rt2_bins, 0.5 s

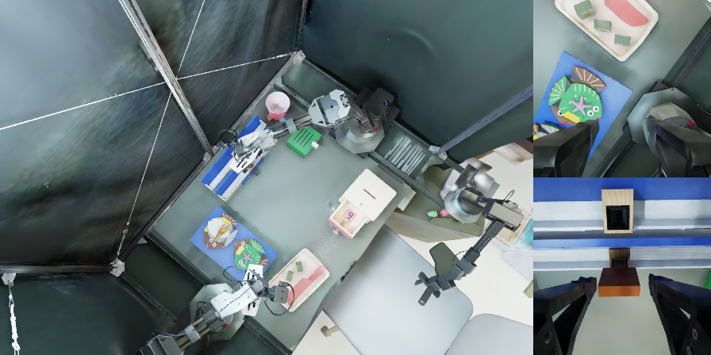R 252 -55 119, -1 -1 -100, -1 -100 1, 53. L -44 296 232, -1 0 -100, -51 86 0, 52. Camera -40 195 1511, 14 -17 -97, -78 -62 -1

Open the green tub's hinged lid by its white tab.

0 103 98 157 125 98 128 51 128 128 128 128 128 128 36
